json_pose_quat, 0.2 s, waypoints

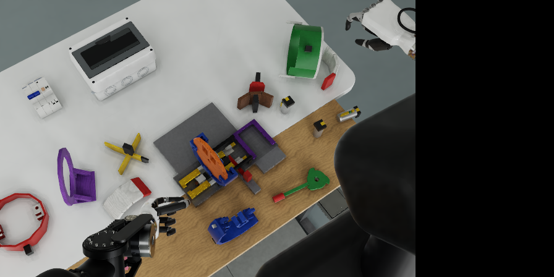R 437 -396 265, 31 59 -74, 78 30 56, 30, tips -112 113 151, -125 167 165, -106 114 121, -122 112 104, -143 110 95. L 342 111 118, 18 -95 -25, 55 30 -78, 27, tips 48 113 187, 51 176 197, 52 125 145, 71 130 131, 93 133 126. Camera 27 244 1173, 36 -22 -91, -52 -85 0
{"right": {"position": [0.437, -0.396, 0.265], "rotation": [0.020, -0.473, -0.805, -0.357], "gripper": 0.030, "thumb": [-0.112, 0.113, 0.151], "index": [-0.125, 0.167, 0.165], "middle": [-0.106, 0.114, 0.121], "ring": [-0.122, 0.112, 0.104], "little": [-0.143, 0.110, 0.095]}, "left": {"position": [0.342, 0.111, 0.118], "rotation": [0.246, 0.179, 0.769, -0.563], "gripper": 0.027, "thumb": [0.048, 0.113, 0.187], "index": [0.051, 0.176, 0.197], "middle": [0.052, 0.125, 0.145], "ring": [0.071, 0.130, 0.131], "little": [0.093, 0.133, 0.126]}}

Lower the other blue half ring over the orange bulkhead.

{"right": {"gripper": 0.035, "thumb": [-0.111, 0.114, 0.151], "index": [-0.124, 0.167, 0.165]}, "left": {"position": [0.318, 0.126, 0.103], "rotation": [0.256, 0.304, 0.763, -0.510], "gripper": 0.032, "thumb": [0.048, 0.113, 0.186], "index": [0.051, 0.175, 0.197]}}
